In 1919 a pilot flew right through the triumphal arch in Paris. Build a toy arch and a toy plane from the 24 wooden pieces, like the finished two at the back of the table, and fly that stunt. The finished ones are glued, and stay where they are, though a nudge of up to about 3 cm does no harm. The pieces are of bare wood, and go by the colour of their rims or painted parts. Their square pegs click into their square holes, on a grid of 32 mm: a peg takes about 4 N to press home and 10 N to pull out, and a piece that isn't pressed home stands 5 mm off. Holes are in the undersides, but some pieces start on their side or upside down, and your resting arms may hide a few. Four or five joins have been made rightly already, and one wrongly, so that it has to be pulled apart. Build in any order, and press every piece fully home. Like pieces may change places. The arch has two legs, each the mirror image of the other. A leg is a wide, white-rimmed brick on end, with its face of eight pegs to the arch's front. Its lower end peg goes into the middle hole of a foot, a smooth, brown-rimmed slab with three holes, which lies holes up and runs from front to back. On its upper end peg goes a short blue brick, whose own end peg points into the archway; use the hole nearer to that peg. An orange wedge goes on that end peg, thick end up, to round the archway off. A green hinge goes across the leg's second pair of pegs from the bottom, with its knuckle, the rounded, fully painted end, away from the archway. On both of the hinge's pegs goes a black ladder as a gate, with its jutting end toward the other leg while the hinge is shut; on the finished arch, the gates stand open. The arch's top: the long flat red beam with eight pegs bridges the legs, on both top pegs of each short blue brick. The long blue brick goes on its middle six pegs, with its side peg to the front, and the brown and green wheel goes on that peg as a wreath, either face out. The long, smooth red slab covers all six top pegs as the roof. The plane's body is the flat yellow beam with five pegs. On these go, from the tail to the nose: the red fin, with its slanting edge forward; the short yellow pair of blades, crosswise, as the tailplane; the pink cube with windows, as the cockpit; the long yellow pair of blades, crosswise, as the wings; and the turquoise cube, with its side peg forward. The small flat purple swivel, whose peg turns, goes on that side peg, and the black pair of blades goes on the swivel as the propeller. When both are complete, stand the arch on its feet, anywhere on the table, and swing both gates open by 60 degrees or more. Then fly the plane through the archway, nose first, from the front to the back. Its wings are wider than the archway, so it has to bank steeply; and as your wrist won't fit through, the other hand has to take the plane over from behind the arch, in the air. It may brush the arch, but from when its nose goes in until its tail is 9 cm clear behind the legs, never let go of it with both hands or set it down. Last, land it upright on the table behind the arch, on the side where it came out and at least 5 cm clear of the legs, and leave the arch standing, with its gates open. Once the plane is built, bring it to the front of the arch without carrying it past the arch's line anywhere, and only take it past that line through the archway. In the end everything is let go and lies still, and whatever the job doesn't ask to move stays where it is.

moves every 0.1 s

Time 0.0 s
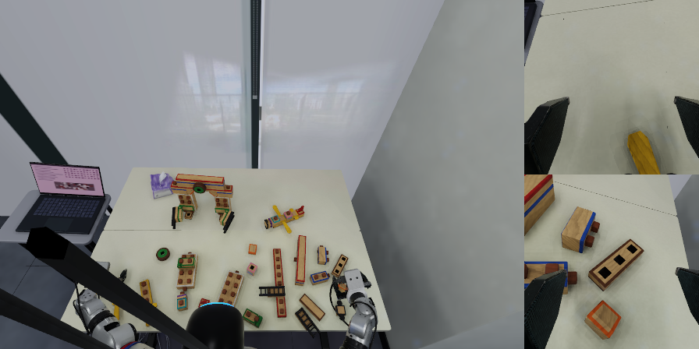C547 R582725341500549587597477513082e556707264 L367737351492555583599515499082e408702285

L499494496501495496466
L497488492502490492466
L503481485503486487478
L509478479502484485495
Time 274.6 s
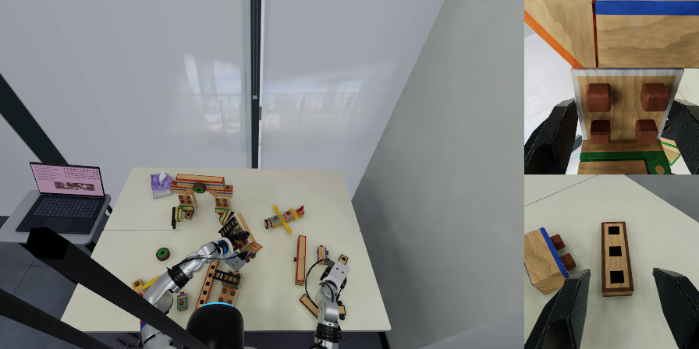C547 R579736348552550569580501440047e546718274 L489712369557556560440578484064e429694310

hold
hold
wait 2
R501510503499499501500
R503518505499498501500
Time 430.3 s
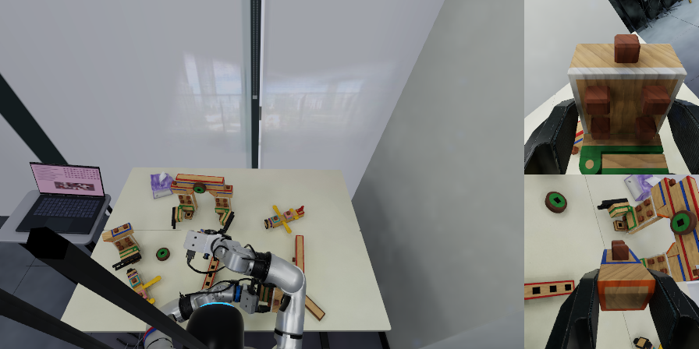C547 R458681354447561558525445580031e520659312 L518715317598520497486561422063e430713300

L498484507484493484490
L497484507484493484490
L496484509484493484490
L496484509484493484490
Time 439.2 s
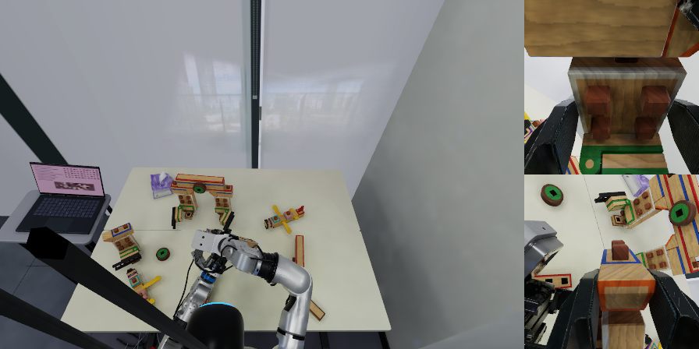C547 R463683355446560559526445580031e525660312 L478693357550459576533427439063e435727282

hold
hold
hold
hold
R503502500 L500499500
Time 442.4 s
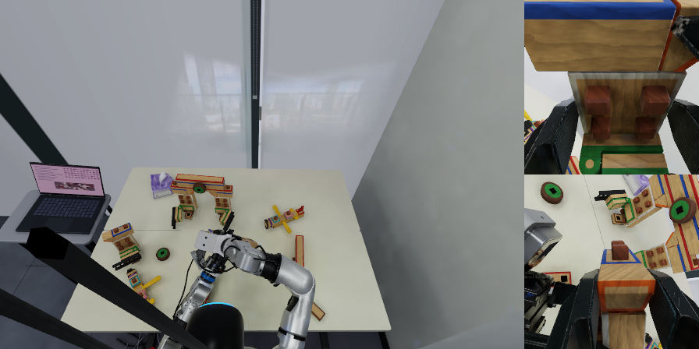C547 R464684356446560559526446580031e526661311 L477693357549459577533427440063e435727282

L504503499
L504502498
L504502498
L504502498
L504502498
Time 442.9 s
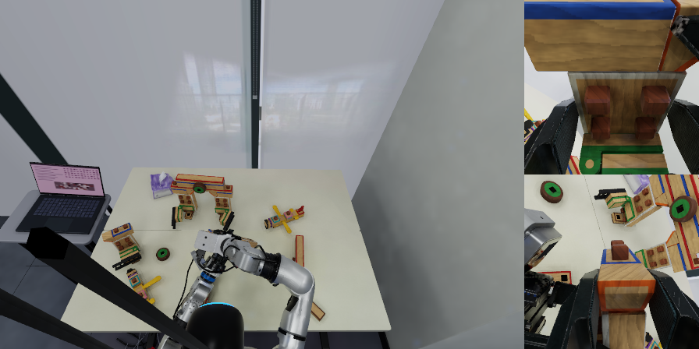C547 R464684356446561559526446580031e526661312 L478694357549460577533427440063e435727282

L503502499
L503502499
L503501499
L502501499
L502501499
L502501499
L502501499
hold
R500500500 L501500500
L500500500
R500500500500500500514
R500500500500500500511
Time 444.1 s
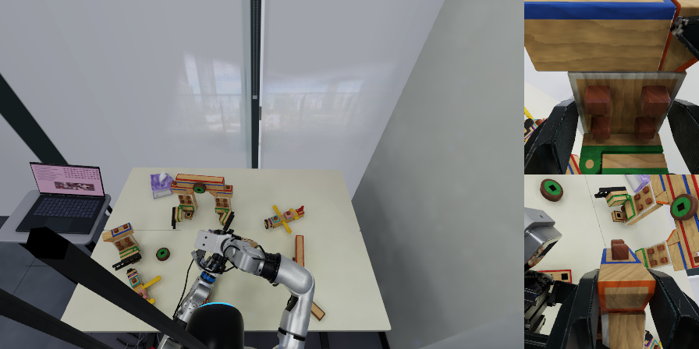C547 R464684356447561559526446580031e526661312 L478694357550460577534427440063e435727282

R500500500500500500509
R498499499 L500501501
R498499499 L499501501
L499501501
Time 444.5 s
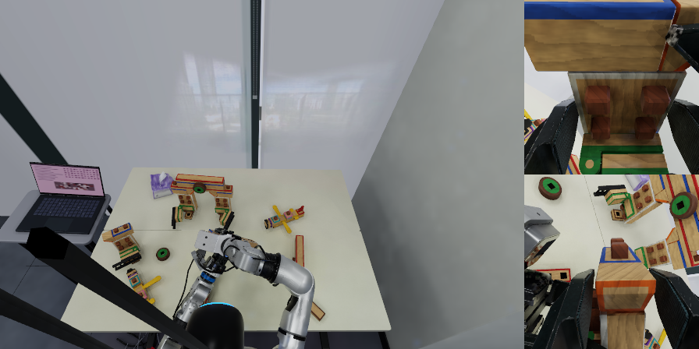C547 R465684356447561559526446580041e526661311 L478694357550460576533427440063e435727282

hold
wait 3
R498495497 L490508508495497502490
R496490494 L481516515490495504490
R494484491 L472523519486493506490
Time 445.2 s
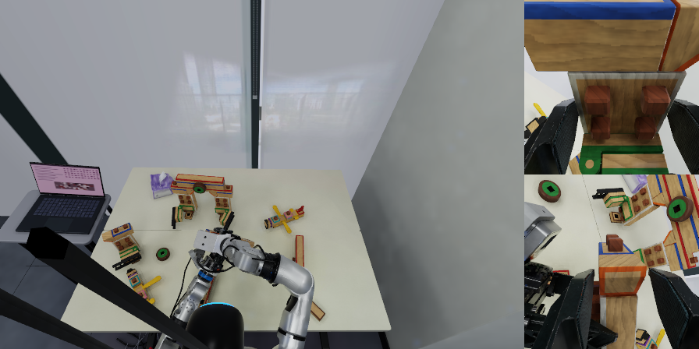C547 R464682355447561559526445579041e525660311 L474697360548467581538424447063e433727282

R493482489 L470525519485493506490
R495484490 L473521516487494505490
R503490492496502500500 L471521514487494505490
R510494495493503500500 L468521513487493505490
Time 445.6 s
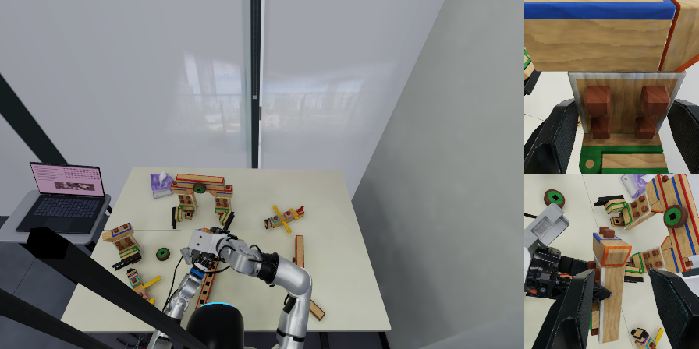C547 R463677352447562558526447580041e524657310 L464705365544484588547420462063e428725282

R513496496492503500500 L469520512488493505490
R522505502491504500500 L468519510489494505490
R529516506490505500500 L467518508489494505490
R534524509489506500500 L464517508488493505490
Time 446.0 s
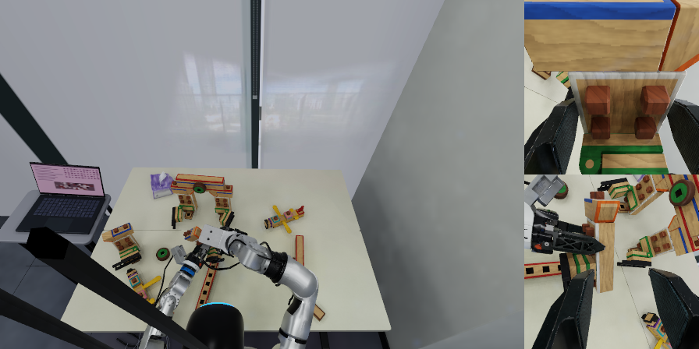C547 R469678353449566555531455584041e527656309 L455712368539498592554419475063e424722282

R522518505493503499500 L475511505492495503490
R521518504494503499500 L473510503492495504490
R525521504492504499500 L469509502491495504490
R534526506490506499500 L460512503489493506490
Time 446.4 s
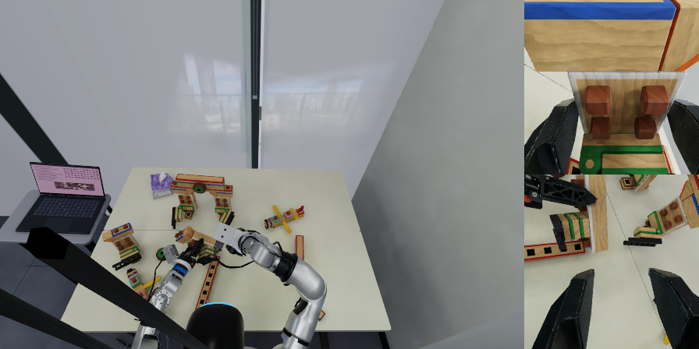C547 R480686355452573550536465586041e534660308 L445717369533513594560421489063e419720282

R522518503494504498500 L472508502492495503490
R522518501495503498500 L471505500492495504490e496497500
R525522499493504498500 L466503498491494505490e495495499
R534527500491506498500 L455504497490492507490
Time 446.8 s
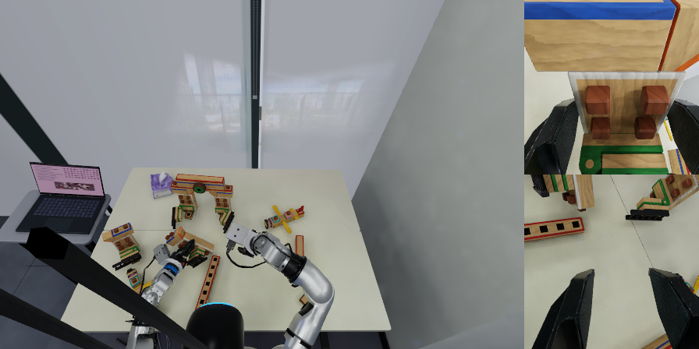C547 R488692356456576547541471587041e538662307 L437720369528523593564423500063e417718282

R521518499494503498500 L467502498493495505490
R522518497494503498500 L468499496493495504490
R525521495493504497500 L465497493492495505490e492491500
R533527495491506497500e515513493 L455495490490493508490e490488500
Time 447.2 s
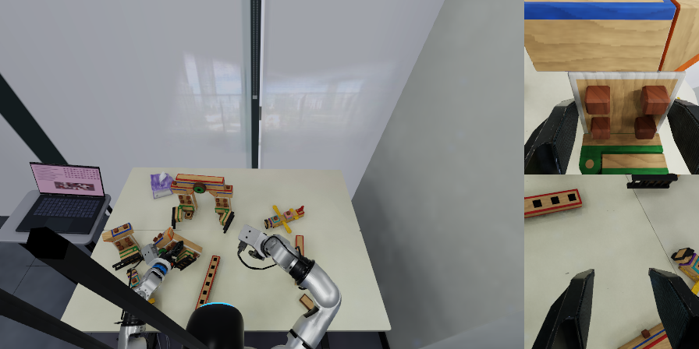C547 R497699355459581542545478586041e542664304 L426721367521535591569429511063e414714281

R521518496494504498500e509510496 L468495493494495505490
R521516494495504498500 L468493491494495506490
R525516492495504497500 L467490489494495507490
R533524489492506496500 L459487485492494510490e490485500
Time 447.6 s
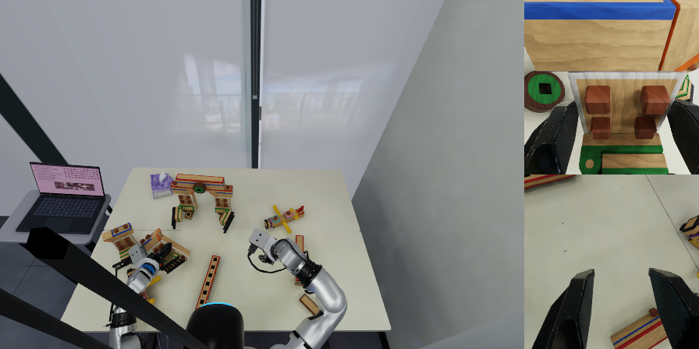C547 R508706353465586538551484584041e547668302 L414720363512546588575438522063e411710281

R521517492494503497500 L471490490495496506490e497494503
R520517490493503497507 L474491490496496507490
R524519487492504496507 L470492488495495510490
R533525484491506495500 L465489485494494513490
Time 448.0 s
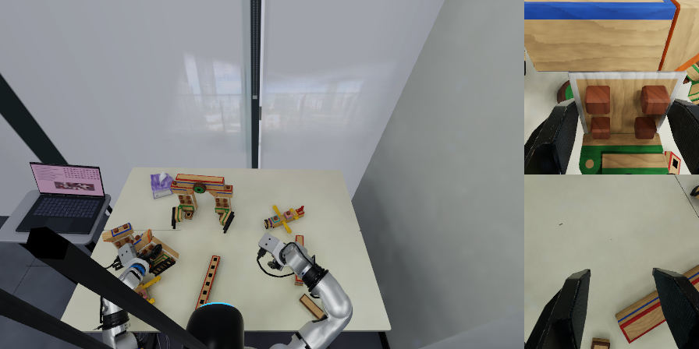C547 R515712350469589533555488583047e550669299 L407717360506551586579445527063e409708282

R522517488494504497500 L474491489496495509490
R521517487494504496500 L478490489496496509490e498494503
R523518484492504496500 L477488487495496510490e498494504
R531522478490506494500 L470485484495495513490
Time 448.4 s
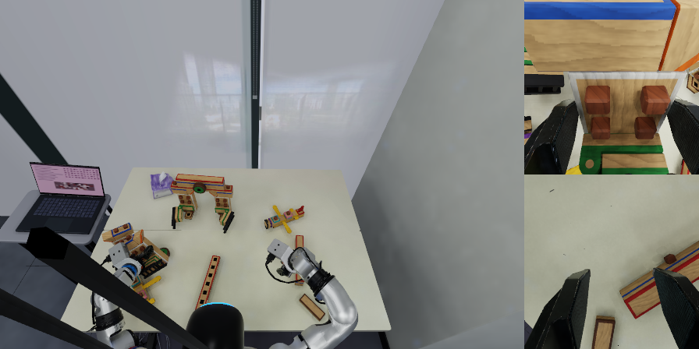C547 R523718346475593528559492580047e552669296 L400714357497555583584456532063e408705282

R521516485493504496500 L475491487496496510490
R520515483493503495500 L479488487496496510490
R524517479491504495500 L480486486496497511490
R531520473489505493500 L477481483495497514490
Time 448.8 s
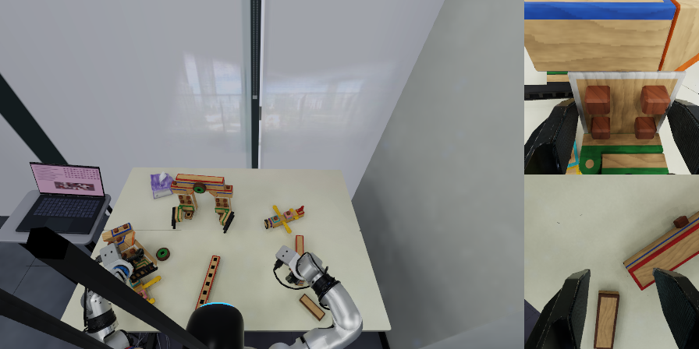C547 R533723339482596520564496577047e555670292 L392710352486559579589472537063e405700281

R521515481492504495500 L485486489498498509490
R520514479492503495500 L489487490498499510490
R523515475491504494500 L492485489498500511490
R529518469489505492500 L490481487497500514490
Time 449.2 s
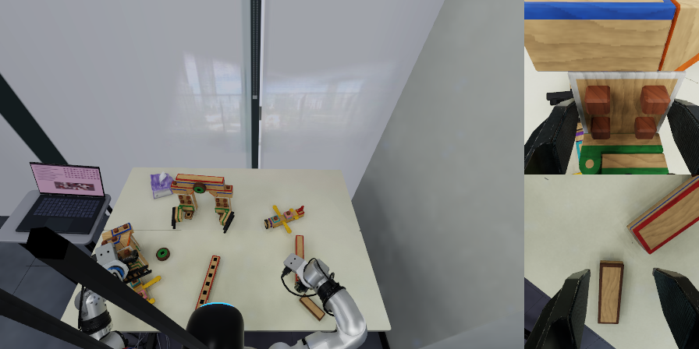C547 R540727333488598513567498574047e556670289 L390706349480559578591482537063e404697280

R519513478492504494500 L492486490498499510490
R518515477491503494500 L497488492499501510490
R521518474490504494500 L502489493499503511490
R527522468489504492500 L504486492499504513490
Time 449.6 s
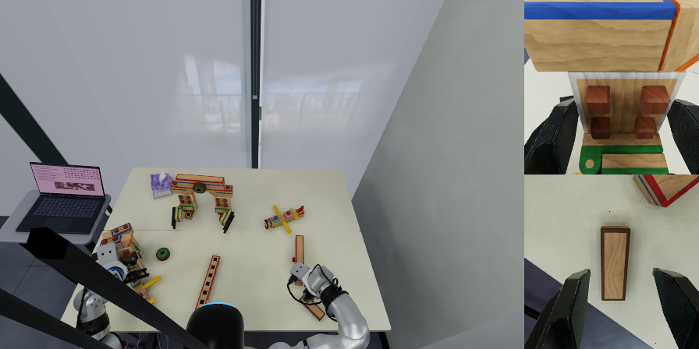C547 R548733325497600503571501570047e557670286 L391702347476558578595496532063e403695278

R518515477492503495500 L517491494500509512490e496493488
R508507488496501497500 L528498496501513510490e496497486
R502503495 L525499498502511507490
R502503495 L527501500504510501490
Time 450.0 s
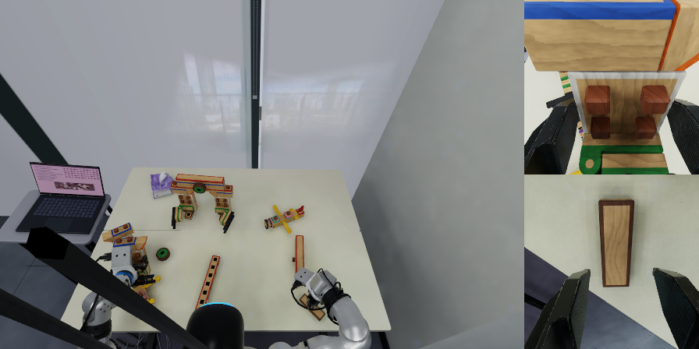C547 R551735321499600499572501569047e558671285 L399702346481556581598507519063e402694275

R501503496 L526506499503509498490
R501503495 L529511498502510496490
R501502496 L518505498502506498490e499503491
R500501497 L510508498503503499490e500505490
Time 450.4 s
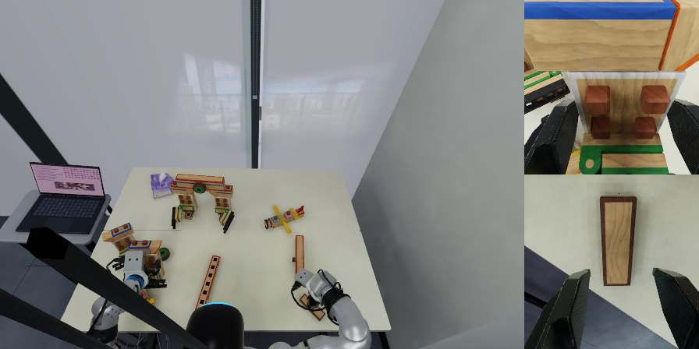C547 R551735321500600498572501569047e558671285 L411706345494555583600502505063e403699274

L504510499503501500490
L503511501503500499490
L498507501503499501490
L497507500
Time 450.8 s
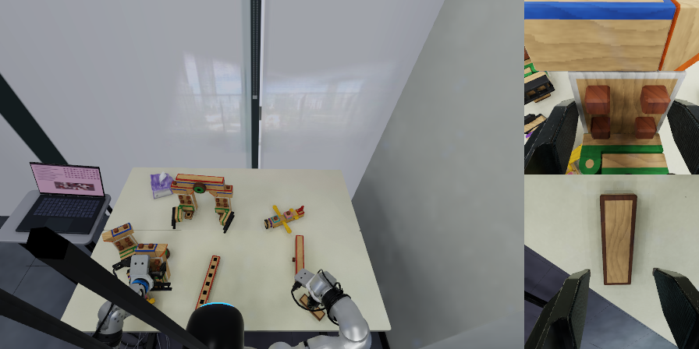C547 R552735320500600498572501569047e558671285 L414710345499553585600500501063e404703272

L496507499
L495505500501498501490
L496506500
L495507500501498501490
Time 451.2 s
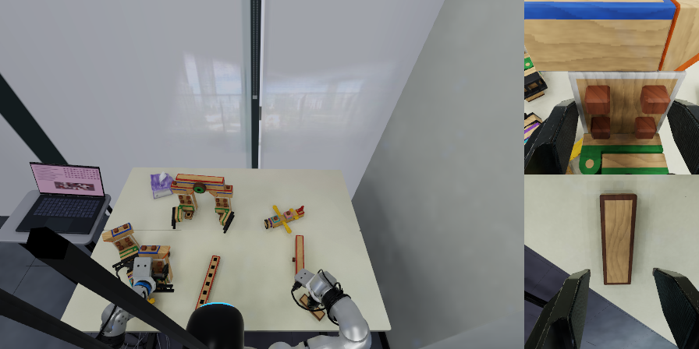C547 R552735320500600498572501569047e558671285 L416713345500552585600500499063e405705271

L495506500
L493503500
L493500500
L492500500
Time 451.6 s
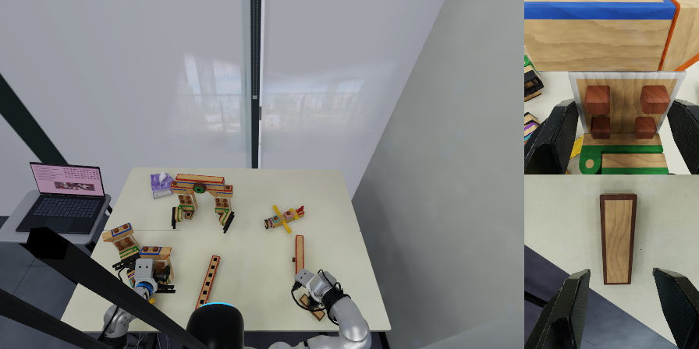C547 R552735320500600498573501569047e558671285 L417714345501552586600500499063e406707270

L492500500
L492500500
L492500500
L493499500
L494499500
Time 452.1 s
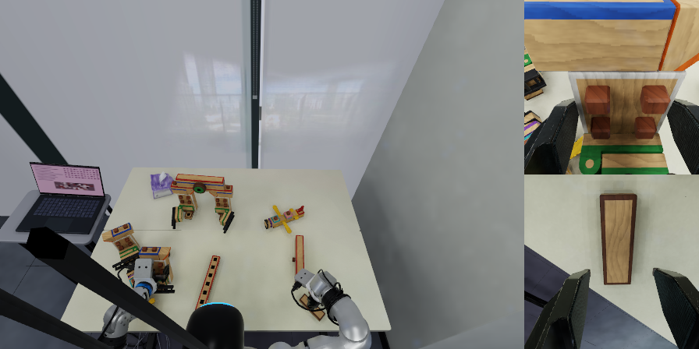C547 R552735320500600498573501569047e558671285 L416714345499552585600500501063e406707270

L496499500
L498499500
hold
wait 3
R500511500
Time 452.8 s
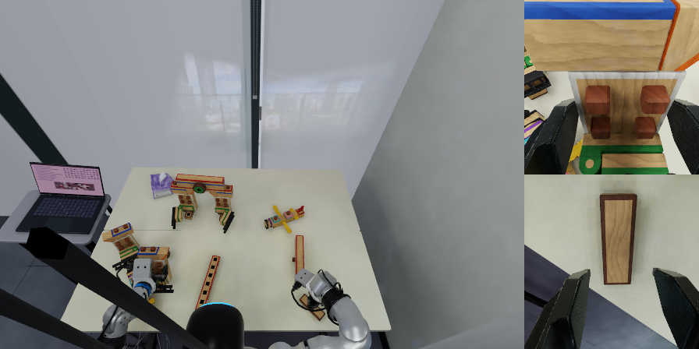C547 R552735320500600498573501569047e558671285 L415714345498552586600501502063e406706270

R500520500
R498522500
R499518502
R499515502
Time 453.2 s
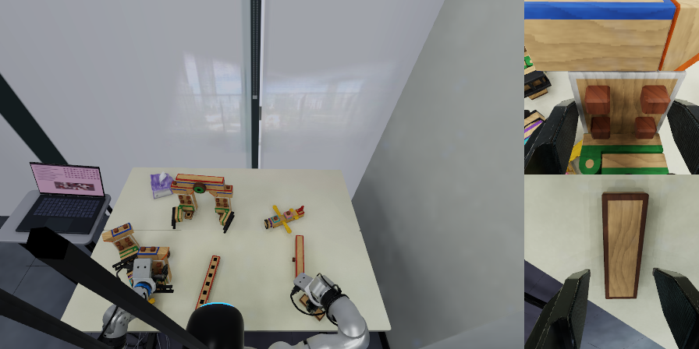C547 R552743319501600497572502569047e558673287 L415714345498552586600501502063e406706270

R499513502
R499511502
R499508502
R499508502
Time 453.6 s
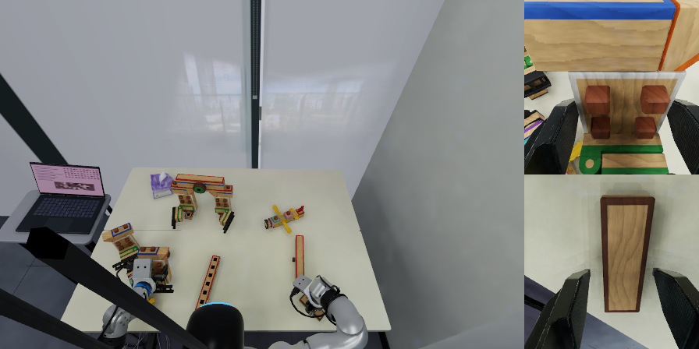C547 R552746320501600497572501570047e558675288 L415714345498552586600501502063e406706270

R499508502
R499509501
R500507501
R499504501500500500460
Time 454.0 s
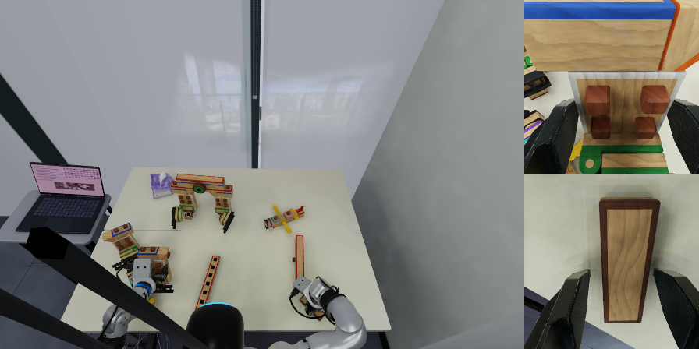C547 R552749320501600497572501570041e558676288 L415714345498552586600501502063e406706270

R499502501500500500460
R499501501500500500466
R499501501500500500470
R499501501500500500470
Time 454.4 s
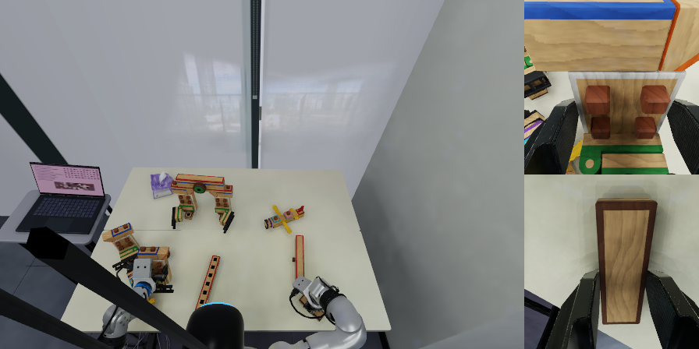C547 R552749320501600497572501570031e558676289 L415714345498552586600501502063e406706270

R499501501500500500470
hold
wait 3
Re504513495
Re506527489
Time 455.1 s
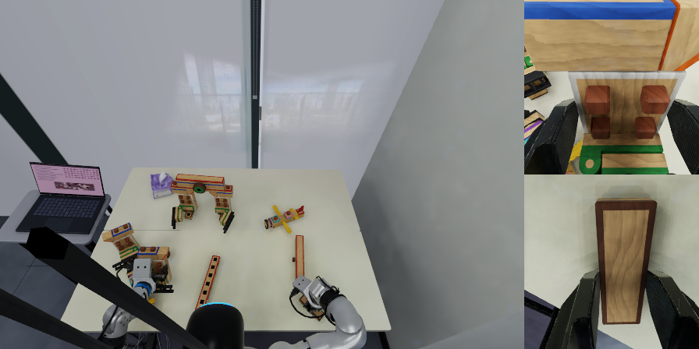C547 R552749320500600497573502568031e558677288 L415714345498552586600501502063e406706270

R499499503e506537486
R499496507e503529491
R500497506
R499499503
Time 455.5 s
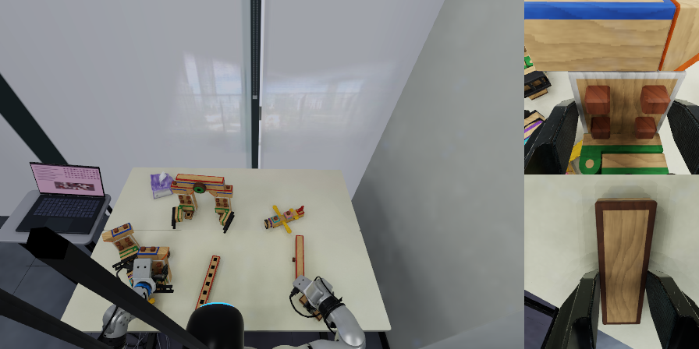C547 R551749320500600497573502568031e559687285 L415714345498552586600501502063e406706270

hold
hold
hold
R499495501
R499488501
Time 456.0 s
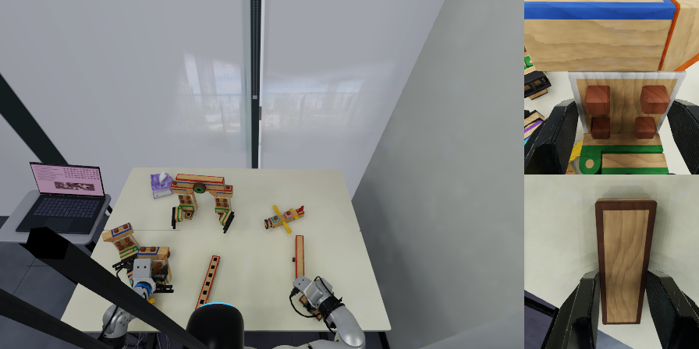C547 R551749320500600497573502568031e559687285 L415714345498552586600501502063e406706270

R496479501500499502490
R494472503501500504490
R480477507501500512490
R468484510501500518490
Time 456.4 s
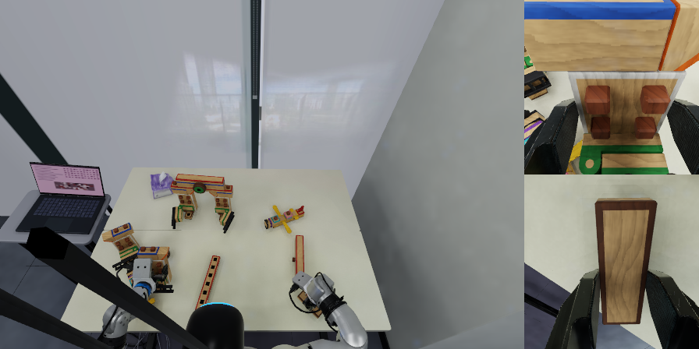C547 R547742321492600497572508568031e560684285 L415714345498552586600501502063e406706270

R461489512502501522490
R461489512502501523490
R462488512502501524490 L509501504501503494490
R464489511502501524490 L518501508501506487490
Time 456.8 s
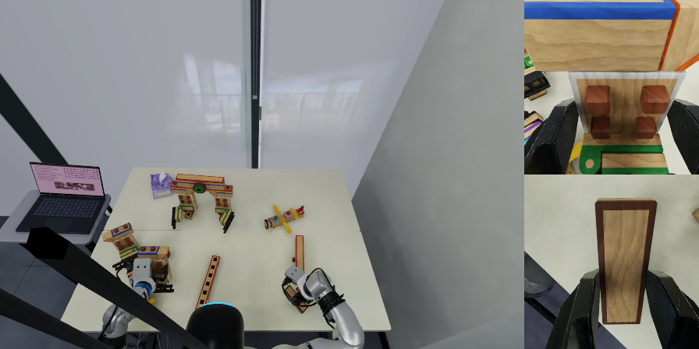C547 R534740324466594498569527568031e559687286 L416714345500551586600498501063e406707270

R466488511502502524490 L527502511501509481490
R467486511503502524490 L530504512500510479490
R469483511503502524490 L533504512501510479490
R470482511503502525490 L534503512501510479490
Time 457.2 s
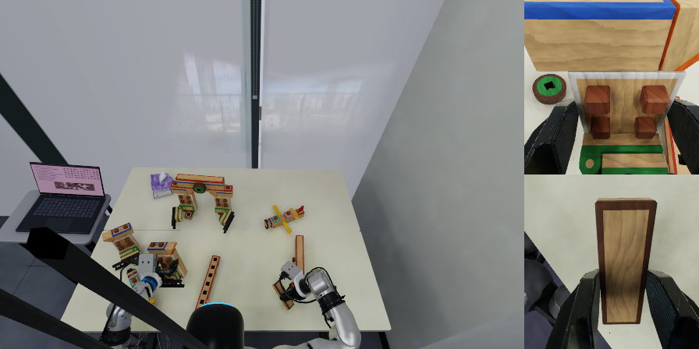C547 R523737327441581500561544566031e558691287 L425714350521547586596475490063e408710274

R472480511503503525490 L535500511502510478490
R474479511503503525490 L535498511502511478490
R478478511503504524490 L536496510502511478490
R479477511504504524490 L536495510502511479490
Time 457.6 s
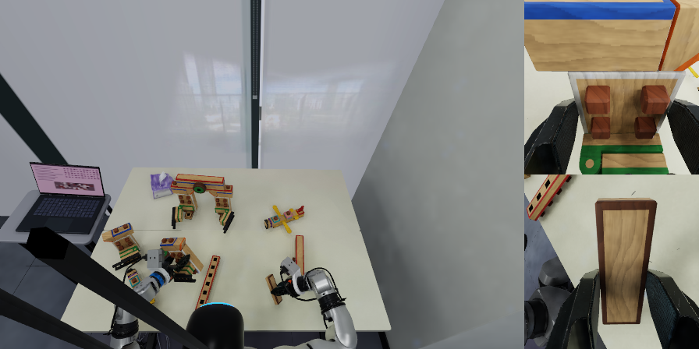C547 R516733330423564504552558563031e557695287 L435714354538538584587455481063e411713278

R483476511504505524490 L537494509503511478490
R484475511504505524490 L538492509504512478490e519514515
R488474511504505524490 L537490508504512479490e520513515
R490474511504505524490 L536489508504511480490
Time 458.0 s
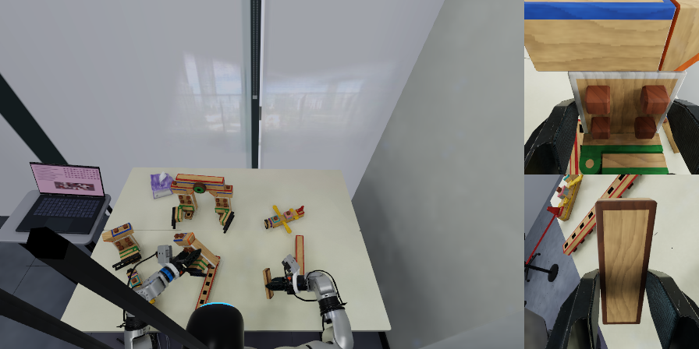C547 R510726334408538512537570561031e556700286 L448710358557521580568434469063e418718283

R494475511505506524490 L536489506504512480490
R496475511505507524490 L539488506505512479490
R499475511505508523490 L539486505506512480490
R501475511505508523490 L541485504507513480490
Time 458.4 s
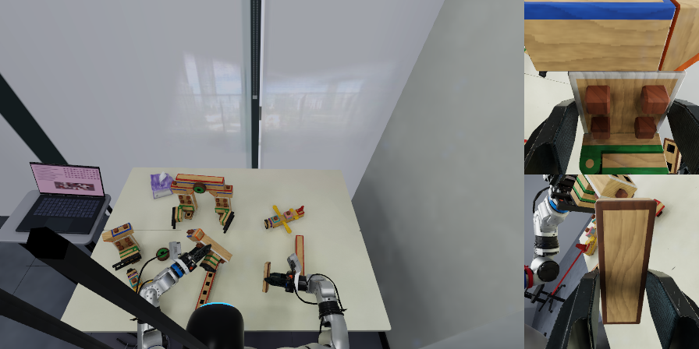C547 R508721337403516520525576560031e554704285 L457707360567505574550423460063e423720287

R504476510505509523490 L542484502507513480490
R506477510505509523490 L543484500508513480490
R508478509504510522490 L544484497508513481490
R508480509504509520490 L543485495508513483490
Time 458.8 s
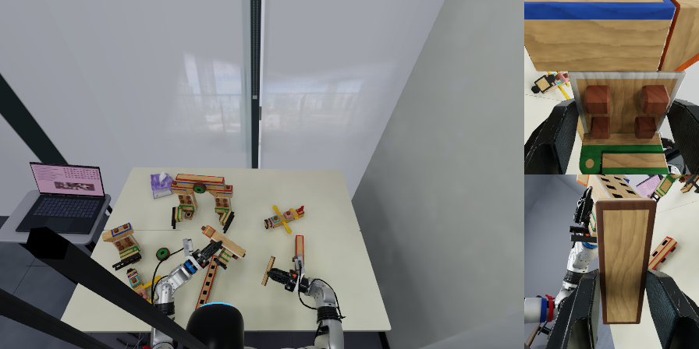C547 R510716341407488533511579560031e551710283 L471702362574481565523417449063e432722290

R507484506504507515490 L536487494507511487490
R504486505504505511490 L531491492506509491490
R503488504503504508490 L528492490506507493490
R501489504503503508490 L527492489506507494490
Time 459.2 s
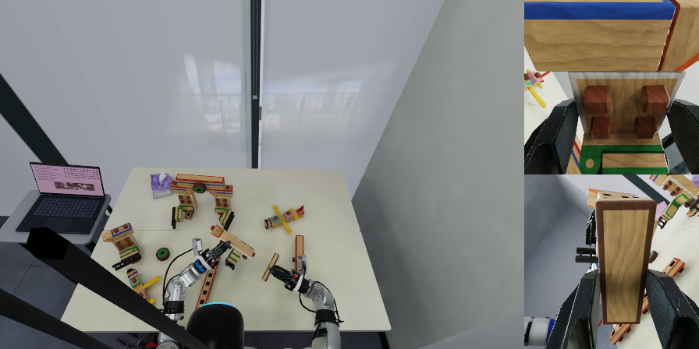C547 R511713343411476540506579560031e550712282 L479701361575470559511418444063e436723291

R501490503502503506490 L525493489505507494490
R501491502502502505490 L522494490504507496490
R501491501502502504490 L520494490504506496490
R499491501503501505490 L519494491504506496490
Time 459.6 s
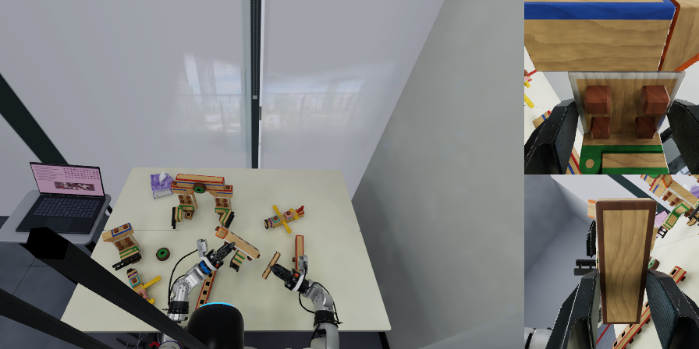C547 R512712344414472543504580560031e549713282 L482701360575465556506419442063e439724291

R499491501503501505490 L519493491504506496490
R499491501503501504490 L519494491503506496490
R500492500503500503490 L518492490504506497490
R500493500502500502490 L515492491504505497490
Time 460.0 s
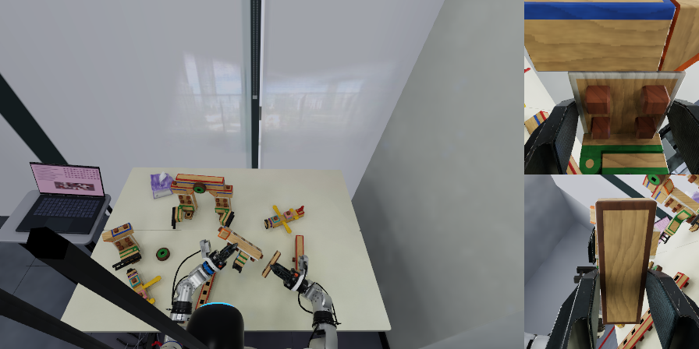C547 R512712345416469545503580560031e548714282 L485701360575463555503419441063e440724291

R499493499 L513493492503505498490
R499493498502499502490 L512492493503504498490
R499493498502499501490 L512492492502505498490
R498495498 L511492492503505499490
